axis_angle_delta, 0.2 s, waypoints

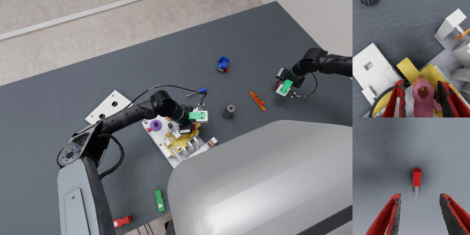R 387 -586 64, 15 -22 -96, 83 56 0, 37. L 359 -89 91, -23 -46 -86, -90 44 0, 30. Camera 169 76 773, 34 -15 -93, -40 -91 0

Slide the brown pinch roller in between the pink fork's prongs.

right position: 0.0 0.0 0.0; gripper: 3.8
left position: 0.0 0.0 0.0; rotation: -0.06 -0.47 0.88 0.2; gripper: 3.2
